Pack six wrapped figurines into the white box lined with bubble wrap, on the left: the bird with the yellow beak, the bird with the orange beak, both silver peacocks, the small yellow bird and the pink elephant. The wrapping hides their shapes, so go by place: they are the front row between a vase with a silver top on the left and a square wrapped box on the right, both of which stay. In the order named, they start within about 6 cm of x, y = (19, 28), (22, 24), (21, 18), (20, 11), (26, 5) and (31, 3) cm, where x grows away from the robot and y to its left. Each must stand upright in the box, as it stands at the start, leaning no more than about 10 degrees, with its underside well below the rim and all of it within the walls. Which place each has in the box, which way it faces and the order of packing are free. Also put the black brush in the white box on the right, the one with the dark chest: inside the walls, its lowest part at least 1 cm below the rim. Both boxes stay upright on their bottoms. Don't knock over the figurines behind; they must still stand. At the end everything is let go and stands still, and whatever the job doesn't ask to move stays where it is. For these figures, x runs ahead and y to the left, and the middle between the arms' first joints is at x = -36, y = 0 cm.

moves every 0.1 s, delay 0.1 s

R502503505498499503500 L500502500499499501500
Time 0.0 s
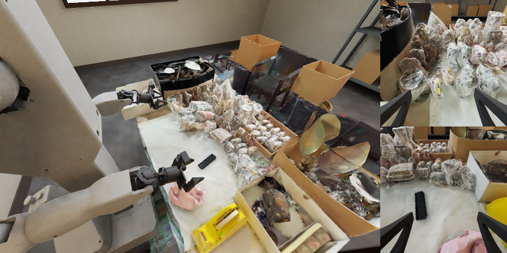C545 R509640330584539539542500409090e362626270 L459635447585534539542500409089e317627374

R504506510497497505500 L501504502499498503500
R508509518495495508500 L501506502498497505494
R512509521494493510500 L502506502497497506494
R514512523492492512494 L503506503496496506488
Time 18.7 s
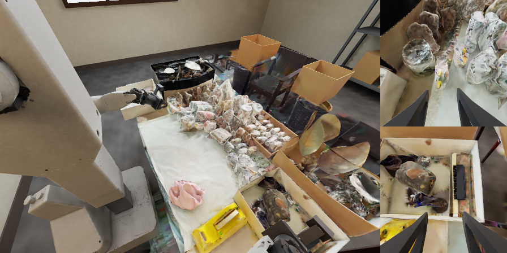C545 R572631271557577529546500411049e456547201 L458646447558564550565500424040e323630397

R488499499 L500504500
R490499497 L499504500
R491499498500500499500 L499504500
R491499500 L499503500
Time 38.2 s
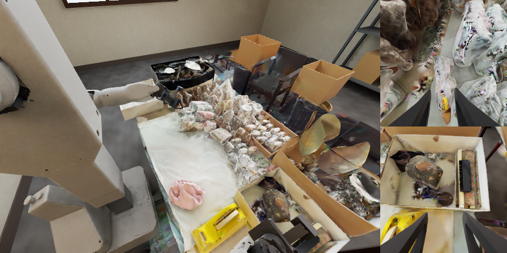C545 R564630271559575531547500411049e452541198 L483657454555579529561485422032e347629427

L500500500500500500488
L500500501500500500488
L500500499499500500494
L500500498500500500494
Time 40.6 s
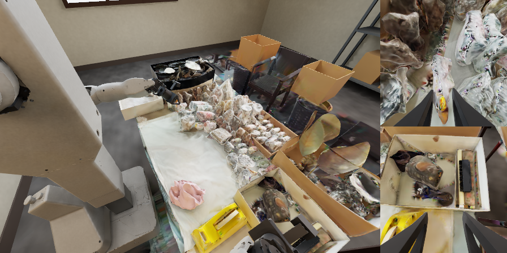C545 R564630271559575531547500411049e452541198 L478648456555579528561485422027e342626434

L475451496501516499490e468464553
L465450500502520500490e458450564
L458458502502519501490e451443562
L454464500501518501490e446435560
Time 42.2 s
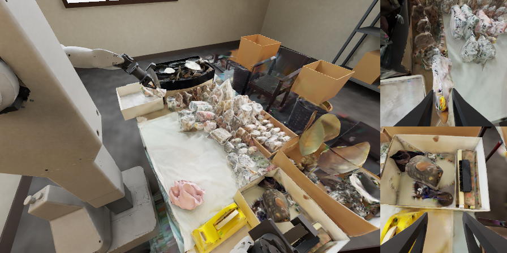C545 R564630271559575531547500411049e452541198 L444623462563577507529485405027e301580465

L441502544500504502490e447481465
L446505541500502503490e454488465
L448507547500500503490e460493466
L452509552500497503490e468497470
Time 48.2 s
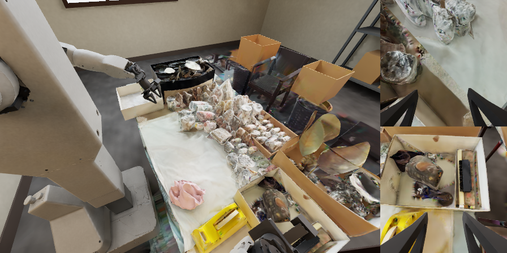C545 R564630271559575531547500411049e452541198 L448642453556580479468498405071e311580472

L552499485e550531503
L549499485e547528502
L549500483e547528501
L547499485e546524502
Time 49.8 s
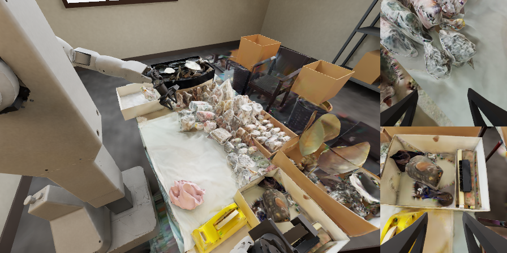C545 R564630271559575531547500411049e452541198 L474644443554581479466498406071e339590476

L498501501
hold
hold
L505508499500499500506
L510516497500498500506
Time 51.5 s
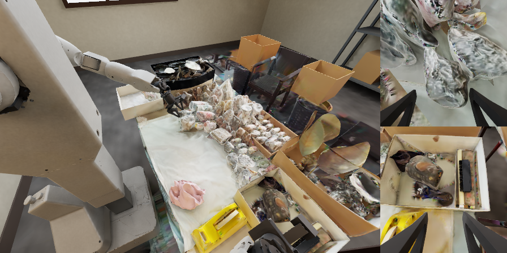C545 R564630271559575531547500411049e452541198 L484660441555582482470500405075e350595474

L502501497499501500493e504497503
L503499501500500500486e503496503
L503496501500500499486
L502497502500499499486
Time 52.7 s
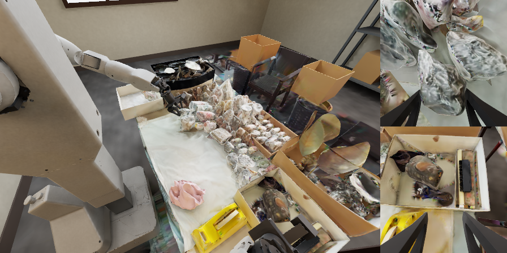C545 R564630271559575531547500411049e452541198 L484658441555581482469499405060e350594475

L498498500e501492506
L501497500
L504494501
L503495500
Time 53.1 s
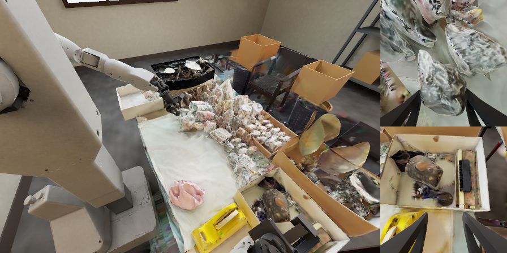C545 R564630271559575531547500411049e452541198 L481659442554582482470499405060e349591477

L502497499
L502498499
L501498499
hold
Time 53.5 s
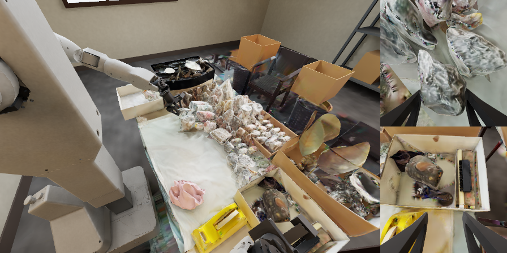C545 R564630271559575531547500411049e452541198 L482658442555582482470499405060e349591477

hold
hold
hold
L492489503
L483478506
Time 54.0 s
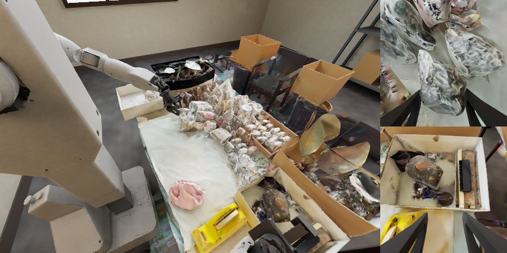C545 R564630271559575531547500411049e452541198 L482657441555581481469499405060e348590477

L472464506
L464459505
L459457498
L457457495e469448518
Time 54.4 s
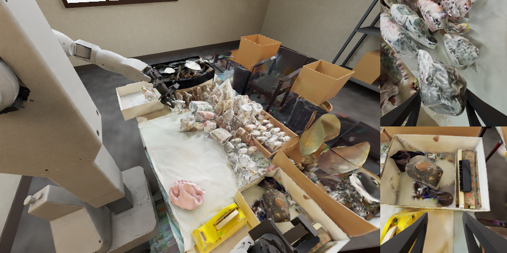C545 R564630271559575531547500411049e452541198 L473641442556581482470499405060e340580482

L460469502501498502490e471447516
L462477510501495501490e471447512
L463480516502494501490
L474489512502496501490
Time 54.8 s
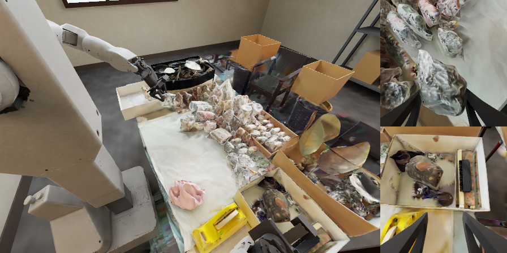C545 R564630271559575531547500411049e452541198 L460628442557581483474499404060e329562487

L472499513501495502490
L472502516500492500490
L464503520500491501490
L472503520502494502490
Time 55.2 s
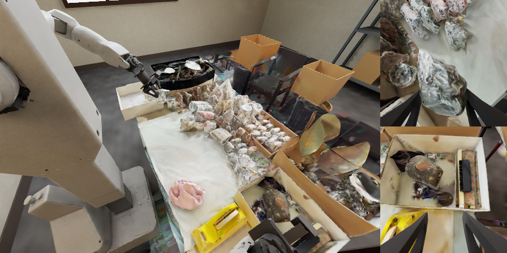C545 R564630271559575531547500411049e452541198 L452626446558580487481498402060e323549489

L475502521501494502490
L474502520500493501490
L468502525500492501490
L475502523502494502490
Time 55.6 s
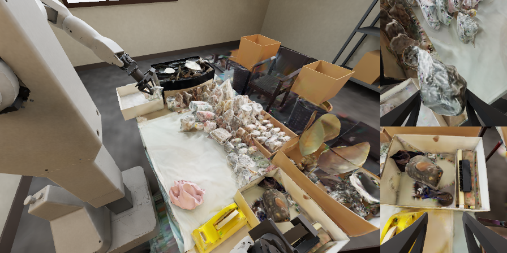C545 R564630271559575531547500411049e452541198 L442626454559580492491498400060e318533489

L479501524502495501490
L481500525500494500490
L475502531500493501490
L481501528502495501490
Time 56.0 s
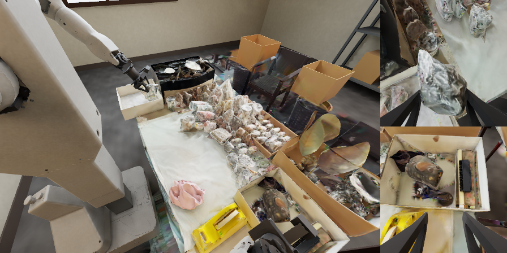C545 R564630271559575531547500411049e452541198 L432627463558581498500497400060e315520487

L486508527502497501490
L487516527501497500490
L487519523500497501490
L491528514
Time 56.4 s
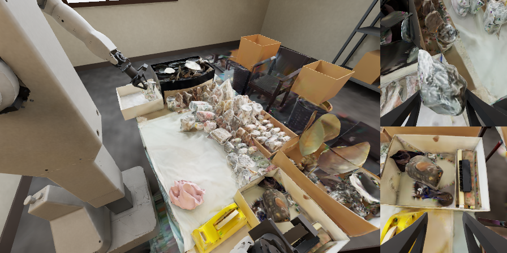C545 R564630271559575531547500411049e452541198 L426630474558581503506499400060e314515486

L498534504
L501529497
L498529494
L498527499
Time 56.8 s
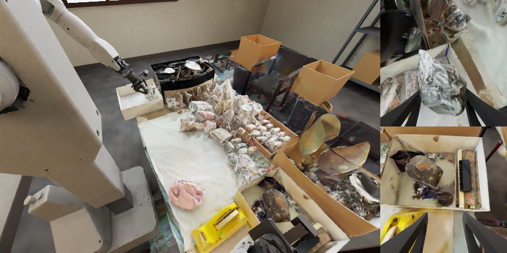C545 R564630271559575531547500411049e452541198 L425640475558582502506498400060e315522487

L500519503
L499519500
L499519497
L499520500
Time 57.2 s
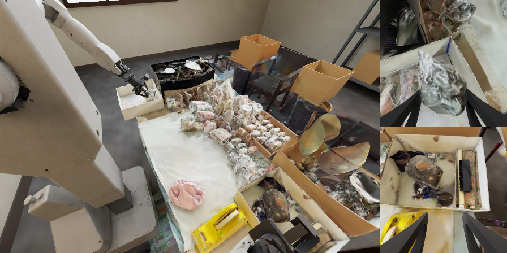C545 R564630271559575531547500411049e452541198 L425646476558582503507499400060e315527488

L499514499
L498512499
L499510500
L498511501
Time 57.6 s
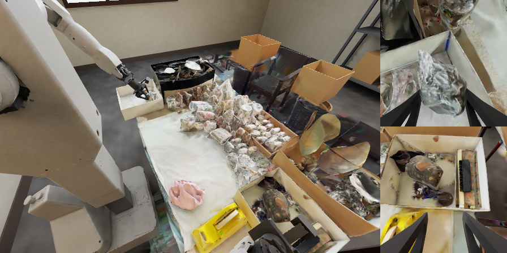C545 R564630271559575531547500411049e452541198 L425651476558582503507499400060e316532488

L498512499
L498512499
L499511500
L499510500
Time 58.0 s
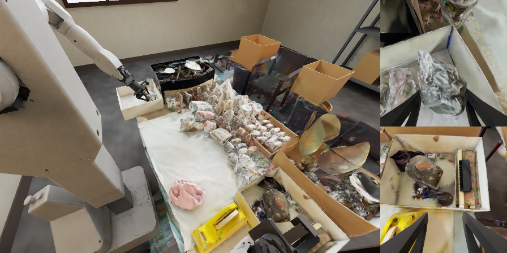C545 R564630271559575531547500411049e452541198 L425655476558582503507499400060e316535488

L499507499500500500514
L498504499500500500513
L498503500500500500511
L497503500
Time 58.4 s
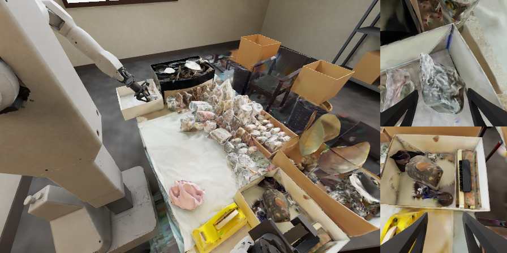C545 R564630271559575531547500411049e452541198 L425656476558581503507499400070e316536488

L497503500
L497504500
L498503500
L498502501
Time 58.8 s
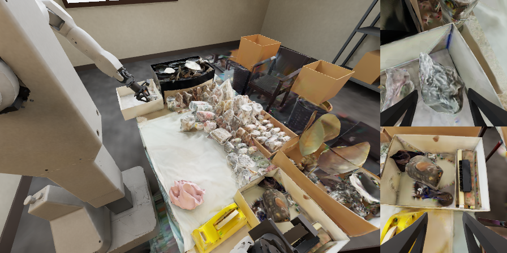C545 R564630271559575531547500411049e452541198 L425656476558581503507499400071e316536488

hold
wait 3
L497487498
L493474496
L490456493500499500500
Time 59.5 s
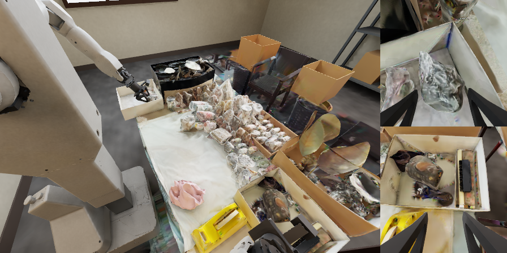C545 R564630271559575531547500411049e452541198 L425656476558581503507499400071e316536488

L489447495501498500500
L494461497
L509479490502494499500
L522492481501488498500
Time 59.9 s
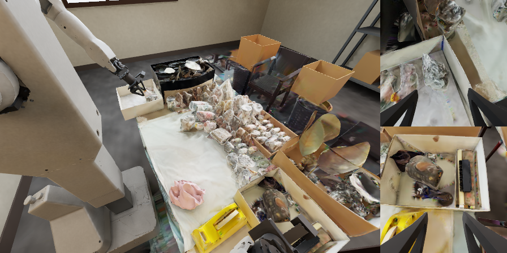C545 R564630271559575531547500411049e452541198 L421639474558582506510501401071e314519487

L527495465497490497500
L530498464497493496506
L530501473499493497506
L532503472498493498500
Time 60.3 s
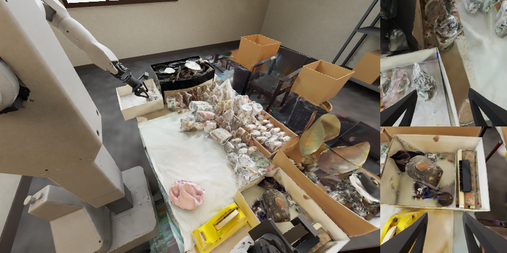C545 R564630271559575531547500411049e452541198 L430638465558580515524501403074e316531488

L523502476497496498500
L524501476498498498500
L526501479499498500500
L533501474499497499500
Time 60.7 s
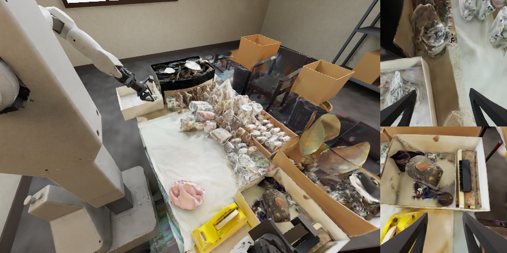C545 R564630271559575531547500411049e452541198 L438640458557580519531501405076e319547488

L526500476497499498500
L523501479
L525502482499499500500
L532503478e521552486
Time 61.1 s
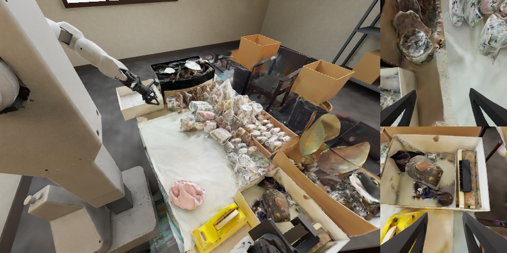C545 R564630271559575531547500411049e452541198 L447641450558580518532498405076e324561486

L526501476497500498500e515540488
L522503477
L521507479499499502500
L530504477
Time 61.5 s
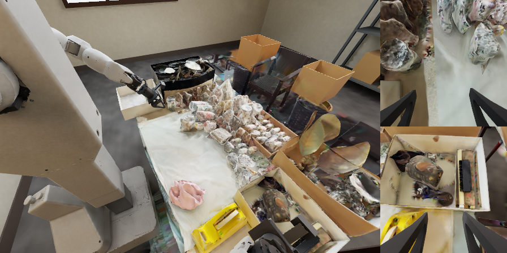C545 R564630271559575531547500411049e452541198 L457642442557580519534498406076e332578481

L527498478497501498500
L525499480
L524502483500499501500
L530502479
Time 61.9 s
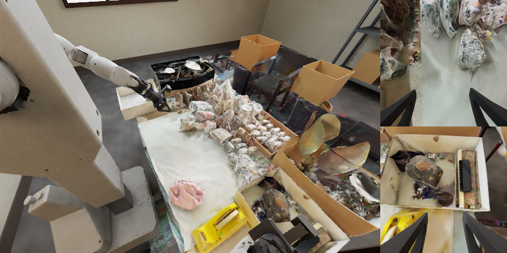C545 R564630271559575531547500411049e452541198 L466644436557580519534498406076e340589477

L526498477497501499500
L522495485e530491509
L522493497e534477518
L522493498502498499500
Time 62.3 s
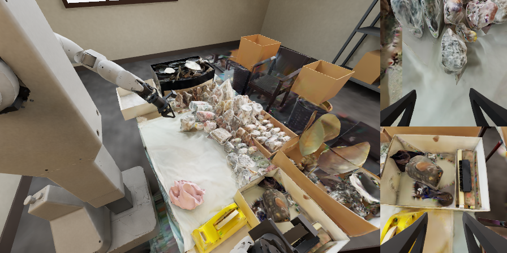C545 R564630271559575531547500411049e452541198 L473646426556581514532494406076e351593476

L521494495e552454527
L521495495e562442529
L521494498502497499500e566437528
L521494499502497499500e563441524
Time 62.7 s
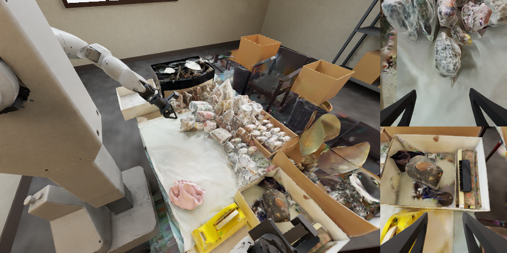C545 R564630271559575531547500411049e452541198 L476646423557581513532493405076e359586480

L521494500502497499500e559445521
L521494500502497499500e555450517
L521494500502497499500e552456513
L519493501502498499500e543463510
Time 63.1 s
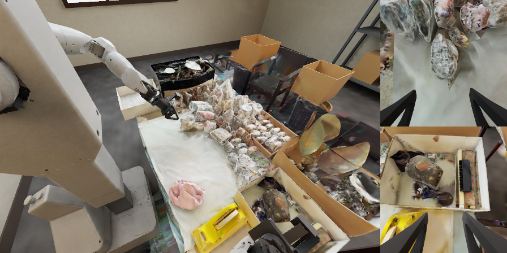C545 R564630271559575531547500411049e452541198 L478647422556581514533493406076e368579484

L516493504502498499500e534470508
L514492505e524477506
L511491504e515486503
L508492503
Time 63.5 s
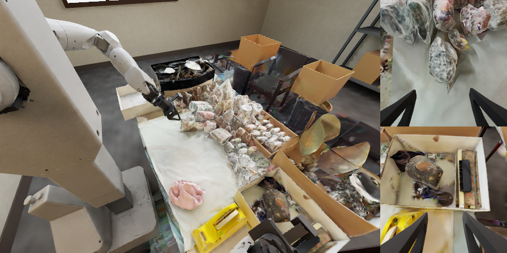C545 R564630271559575531547500411049e452541198 L481647421556582516534495406076e377571486

L503496501
hold
hold
hold
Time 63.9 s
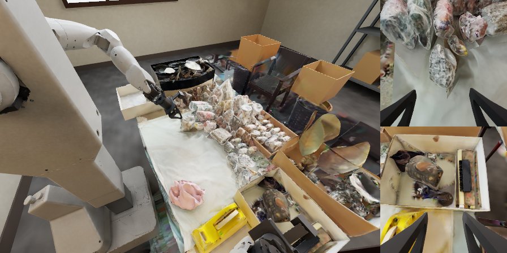C545 R564630271559575531547500411049e452541198 L483645422557581516534495406076e379569487

hold
L506507500502497501500
L513514500503495501500
L522515502504495501500e550476494
L531511504505495499500e545486491
L530508505504497498500e529499490
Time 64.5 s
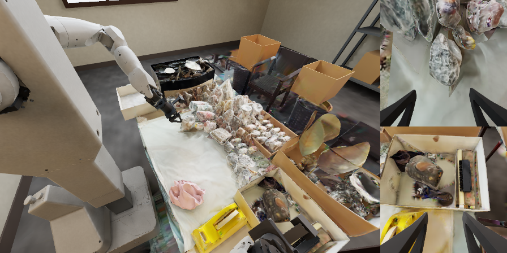C545 R564630271559575531547500411049e452541198 L483652422553582520539498408076e387565486

L520509504
L510515503
L508518506e490527493
L508517505e486532492
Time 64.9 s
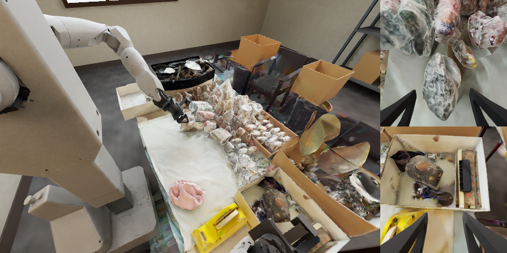C545 R564630271559575531547500411049e452541198 L492655425554581524541500409076e395566483

L506518502e485532491
L499521504
L495516503500500502493
L497505500500501501493e495507499
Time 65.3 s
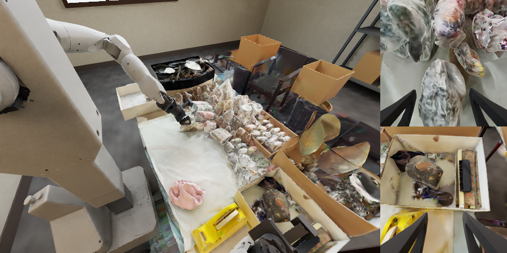C545 R564630271559575531547500411049e452541198 L494661426553581525542500409075e391575480

L503497499500500499486e497505499
L502498500500500499486
L497503499500500501486
L496503500500500501486
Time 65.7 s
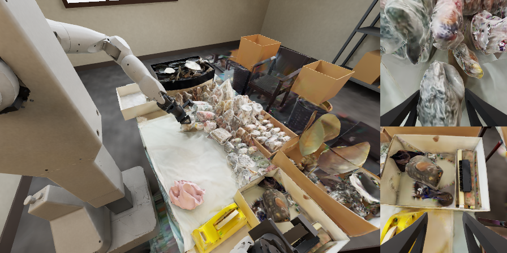C545 R564630271559575531547500411049e452541198 L496660426554580524541499409062e391576480

L498502499500500500493
L498502500500500500493
L495499498500500500493
L492495497
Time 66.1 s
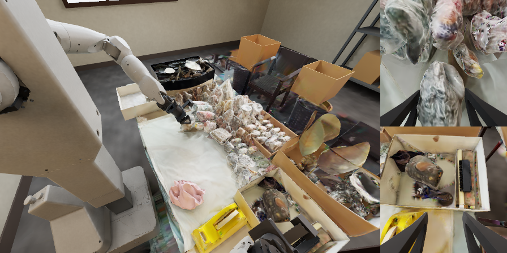C545 R564630271559575531547500411049e452541198 L496660426555580524541499409061e391576480

L491492495e493499503
L493490497499500500486e499490505
L498491500500500500493
L503491502500500499493
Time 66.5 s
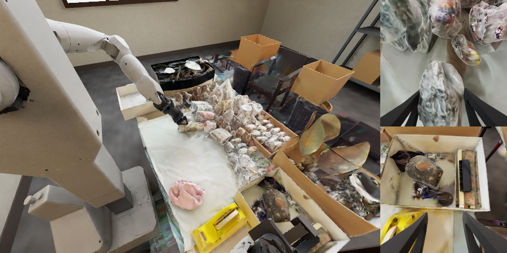C545 R564630271559575531547500411049e452541198 L491659423553581523541499409060e390575481

L507492503500500498493
L506493502
L505493503
L505493503
L505494502
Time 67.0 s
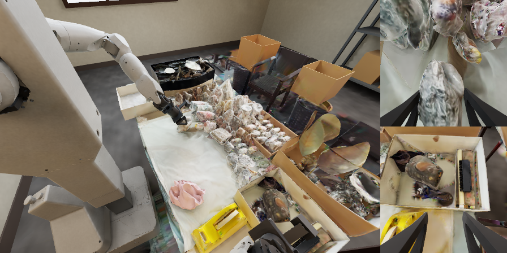C545 R564630271559575531547500411049e452541198 L490659424553582523540500409060e390573482

L504495501
L503497500
L501498500
L501499500
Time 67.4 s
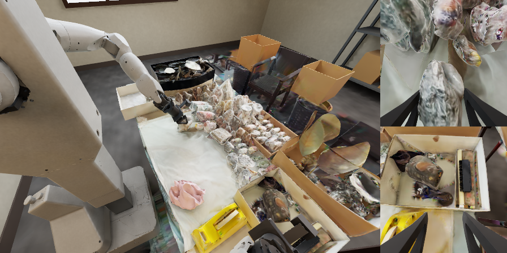C545 R564630271559575531547500411049e452541198 L491658424553581523541499409060e390572482

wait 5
L492489496501503500490
L484478492501507500490
L475461490500509500490e480476516
L472452495500508500490e481463520
L471446498500507500490
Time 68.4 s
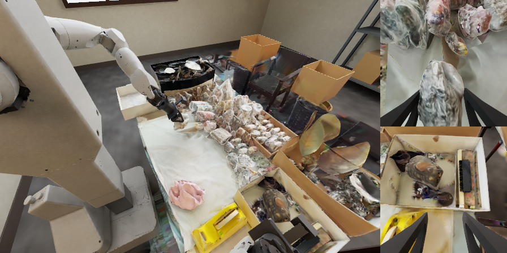C545 R564630271559575531547500411049e452541198 L484649420555581518532499405059e386566486

L472441498500507499490
L468453502500505499490e465469516
L465469508
L463487514501500501490
